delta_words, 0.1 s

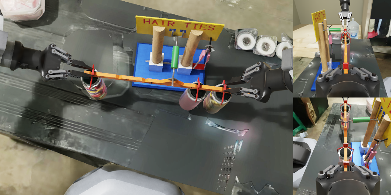R 199 862 220, -62 78 7, 12 1 99, 15. L -142 869 263, 91 41 -10, -10 -1 -99, 15. Camera 1134, 0 98 22, 100 0 0

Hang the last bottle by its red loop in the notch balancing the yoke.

R right 2 down 5 near 1 tipaway 0 close 15 L right 0 tipaway 0 close 15
